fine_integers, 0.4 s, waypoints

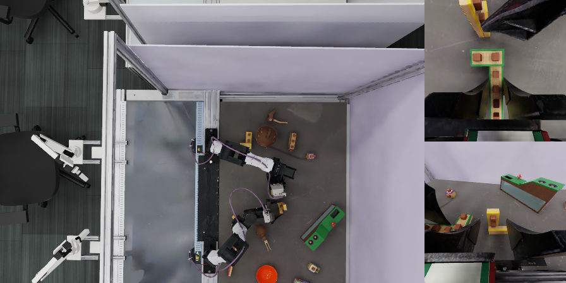R 373 -24 87, 98 18 -1, 18 -98 0, 65. L 346 107 52, 7 -68 -73, -99 -11 2, 31. Camera 56 289 2009, -3 2 -100, 100 1 -3
37333,-2417,8684,-21311,-1982,-21188,6530,34635,10690,5166,18942,-16767,7327,3127

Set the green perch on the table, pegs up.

37331,-2420,8679,-21313,-1983,-21187,6594,34670,10676,3469,18947,-16765,7356,0
